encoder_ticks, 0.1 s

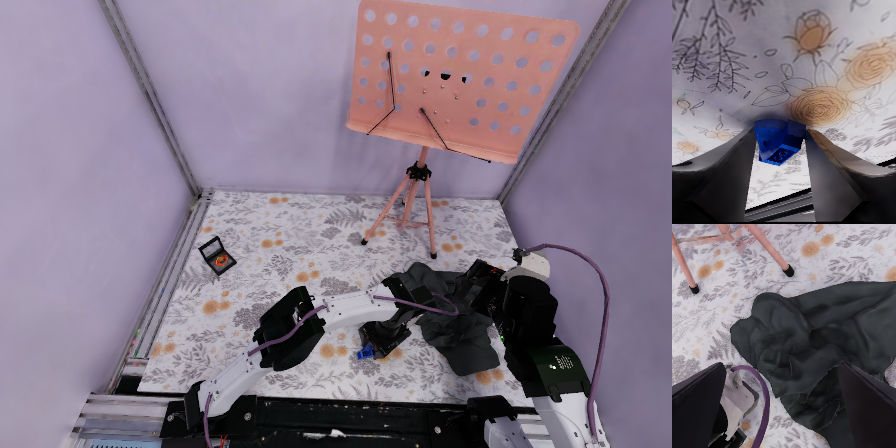R joints 7 37 45 -35 13 23, 252 -293 252, 91 -10 -41, -22 -94 -25, 84. L joints -69 139 114 -69 1 -16, 180 -79 15, -1 1 -100, -74 -67 0, 36. Camera -105 18 875, 64 2 -77, 4 -100 1
2127,2470,2559,1647,2192,2306,84,1259,3624,3349,1261,2057,1866,36

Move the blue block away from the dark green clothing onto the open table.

2127,2470,2559,1647,2192,2306,84,1262,3616,3348,1257,2059,1879,0
